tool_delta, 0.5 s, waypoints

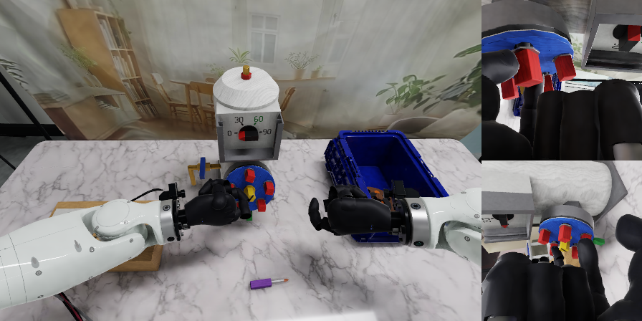R 185 447 289, -14 72 68, 98 19 0, 29, tips -17 -137 198, -6 -169 192, -30 -138 95, -13 -136 83, 2 -128 80. L -20 469 330, 25 56 79, 91 -41 0, 17, tips -28 155 183, -19 168 178, -29 139 86, -18 136 76, 1 130 70. Camera 624, 0 73 68, 100 0 0

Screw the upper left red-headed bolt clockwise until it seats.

R500500500500500500504i500500500l500500500 L510503500526487572483t500500500i500500500l500500500
